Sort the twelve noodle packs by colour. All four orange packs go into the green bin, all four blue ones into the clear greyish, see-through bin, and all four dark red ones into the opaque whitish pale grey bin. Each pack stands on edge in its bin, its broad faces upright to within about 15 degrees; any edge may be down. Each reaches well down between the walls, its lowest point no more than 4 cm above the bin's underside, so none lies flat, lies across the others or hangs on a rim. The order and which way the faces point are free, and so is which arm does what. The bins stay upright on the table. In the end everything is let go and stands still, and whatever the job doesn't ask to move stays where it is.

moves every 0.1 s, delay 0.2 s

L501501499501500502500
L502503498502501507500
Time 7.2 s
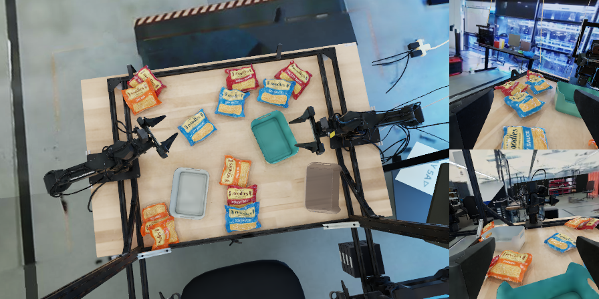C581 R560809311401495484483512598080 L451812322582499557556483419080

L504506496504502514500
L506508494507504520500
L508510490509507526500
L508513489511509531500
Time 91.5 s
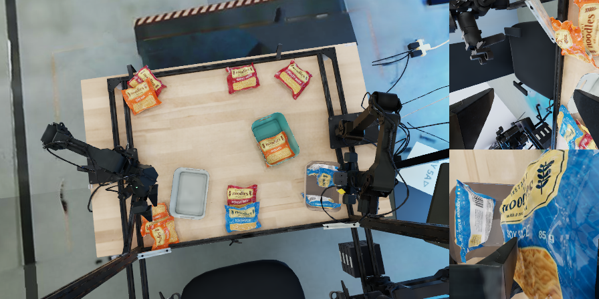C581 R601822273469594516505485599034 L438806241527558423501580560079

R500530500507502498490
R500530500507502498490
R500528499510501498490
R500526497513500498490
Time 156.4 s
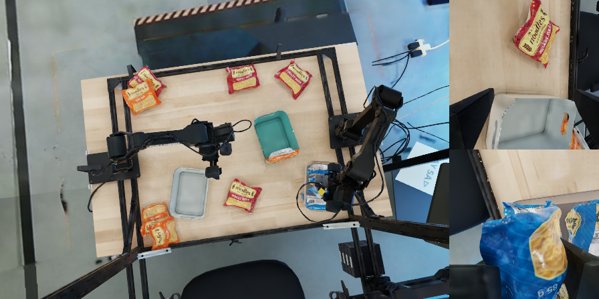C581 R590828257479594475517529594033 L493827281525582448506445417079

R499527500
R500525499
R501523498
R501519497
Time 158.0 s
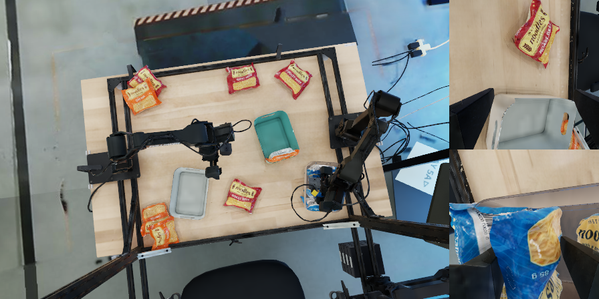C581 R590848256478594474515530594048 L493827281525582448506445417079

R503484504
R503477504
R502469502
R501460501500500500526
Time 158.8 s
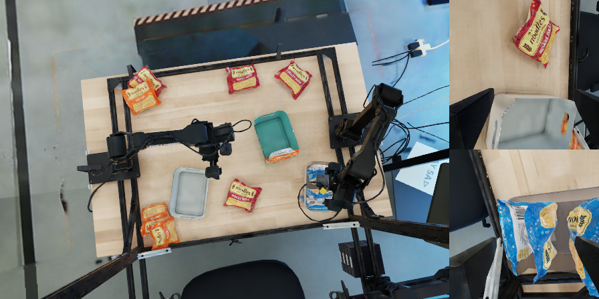C581 R592826258479594474514529595078 L493827281525582448506445417079

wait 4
L508502496499502498500
L529508487499508494500
L551516473499514490500
L560523463498518488500
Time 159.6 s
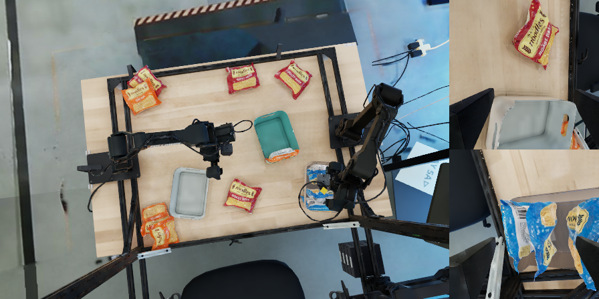C581 R592825258479594474514529595079 L496827280525581447504444417079

L553525462498516488500
L535519472498511492500
L515508488499505497500
L503501498
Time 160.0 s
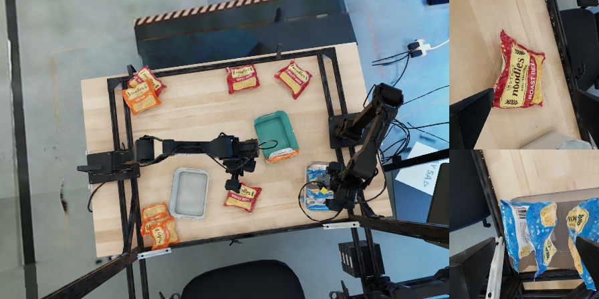C581 R592825258479594474514529595079 L516837267525576439477444421079

hold
hold
hold
hold
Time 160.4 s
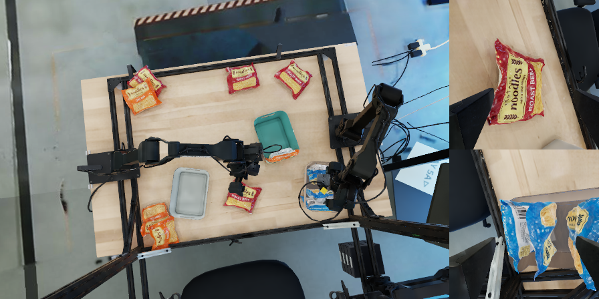C581 R592825258479594474514529595079 L519838265524575438475443422079

L501505499
L502512499
L503515498500501500500
L503515498
L503513498500502500500
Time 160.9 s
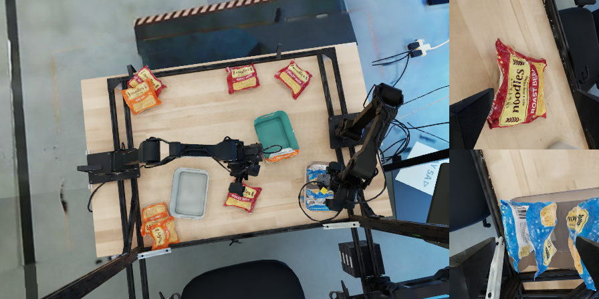C581 R592825258479594474514529595079 L519841265524575438474443422079

L502510498
L502509499
L502509499
L502511499
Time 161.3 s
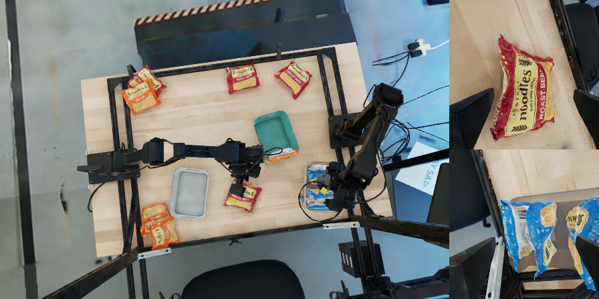C581 R592825258479594474514529595079 L520845264523575438473443422079

L501509499500501500500
L501508499
L501507499
L502506499
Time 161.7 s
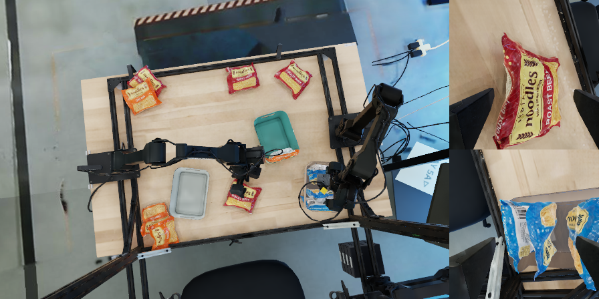C581 R592825258479594474514529595079 L520849264522575437472443422079

L501506499
L501506499
L501506500
L500504500500501500500
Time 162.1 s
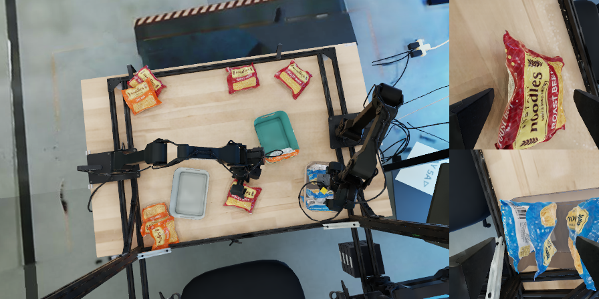C581 R592825258479594474514529595079 L521851263522575437471443423079

L500504500
L500505500
L500506500
L500505500
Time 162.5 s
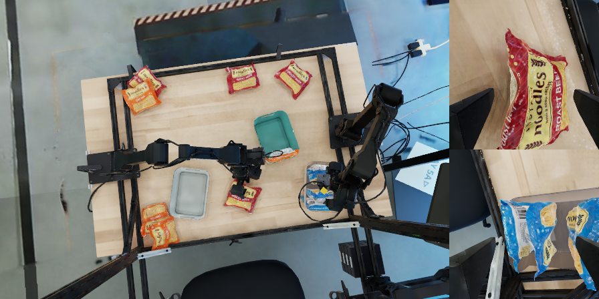C581 R592825258479594474514529595079 L521853263522575437471443423079

L500505500
L500505500
L500505500
L500504501
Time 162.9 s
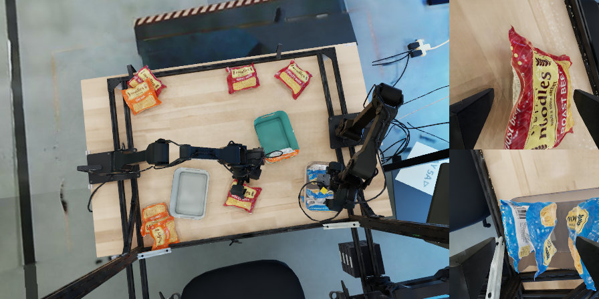C581 R592825258479594474514529595079 L521854263522575437471443423079

L499503500
hold
hold
hold
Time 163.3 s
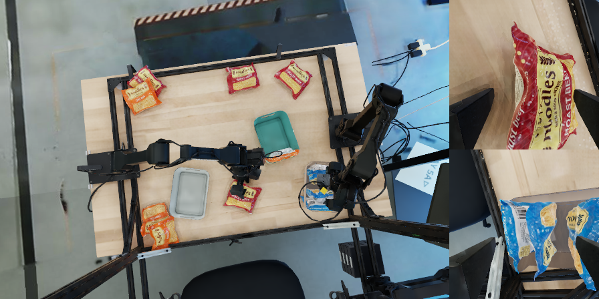C581 R592825258479594474514529595079 L521856263522575437471443423079

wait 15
L500501500
L500503500
L500503500
L500504500
L500502500
hold
hold
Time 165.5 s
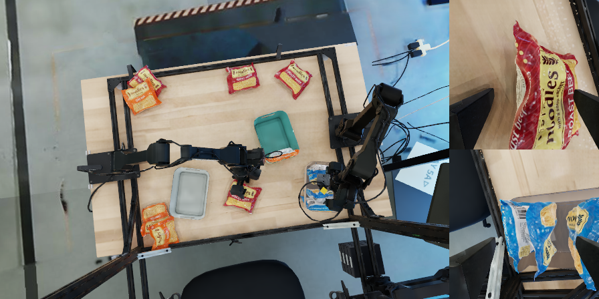C581 R592825258479594474514529595079 L521856263522574437471444423079

hold
L500502501
L499503500
L499503500
L500504500
L499504500
L499503500
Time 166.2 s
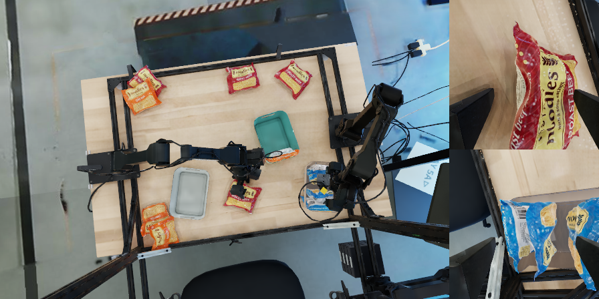C581 R592825258479594474514529595079 L521856263522574437470443423079

L498504500
L498503500
L498503500
L498503500
L499502500
L499503500
L499503500
L499502500
L499502500
L499503500
L499503500
L499502500
hold
L499502500
L498503500
L499502500
L499496500
L499491500
L497492495
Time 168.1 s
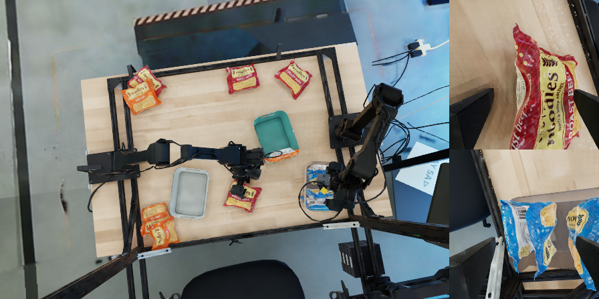C581 R592825258479594474514529595079 L521856263523574436470443423079

L495495490
L495498486502500499500
L495501487504500498500
L498500491503500498500
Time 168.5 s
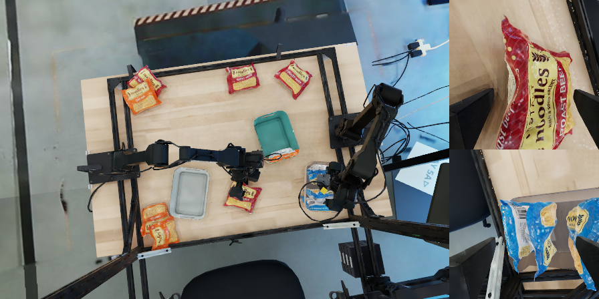C581 R592825258479594474514529595079 L519856261521575437471444423079

L499501493509500496500
L499503493515500493500
L497505491519500491500
L497505492518500491500
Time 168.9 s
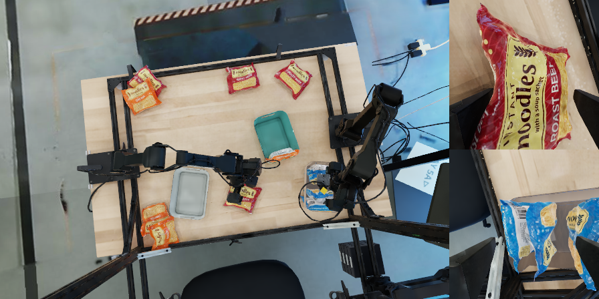C581 R592825258479594474514529595079 L518857257524580445469453418079

L497505492518500492500
L497507492518500492500
L496506492511500496500
L495504492503500499500
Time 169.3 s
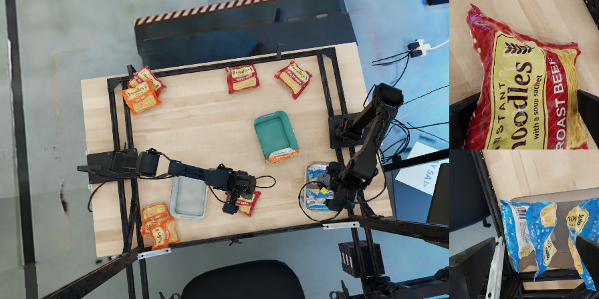C581 R592825258479594474514529595079 L517859253534588466464479409080

L496502494492500504492
L495499493485500507492
L495497494482500509488
L497494493482500508492
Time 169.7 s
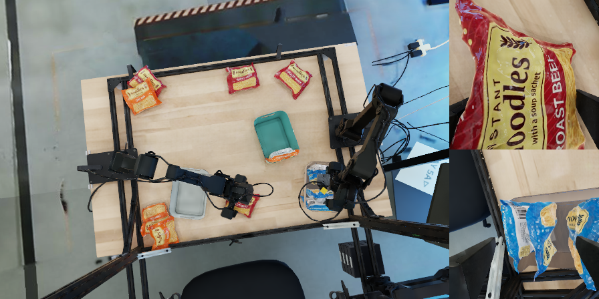C581 R592825258479594474514529595079 L516860250534588467464480409077

L497495493481500508484
L497496494481500508487
L498496495481500507480
L499495495481500507487
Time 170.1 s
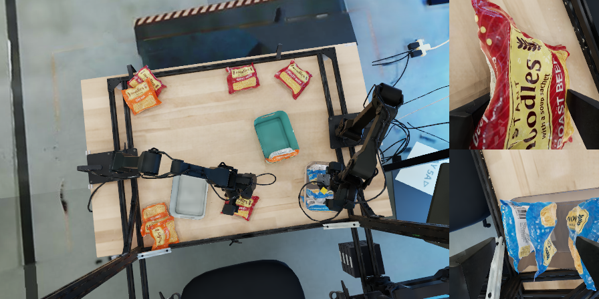C581 R592825258479594474514529595079 L515859248525580445469453417059

L499495495483501506479
L499494496485501505484
L499494497492500503472
L500494498498500501478
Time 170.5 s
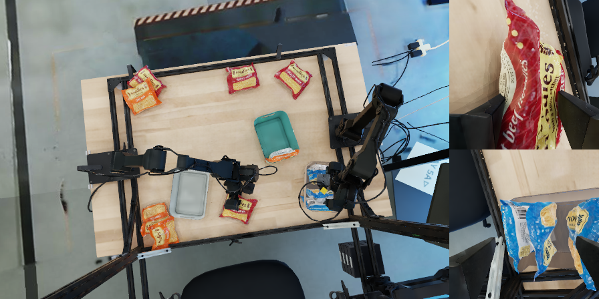C581 R592825258479594474514529595079 L514858246518566427475431432039

L500493497500500500468
L501492498500500499469
L501491499500500499470
L501489499
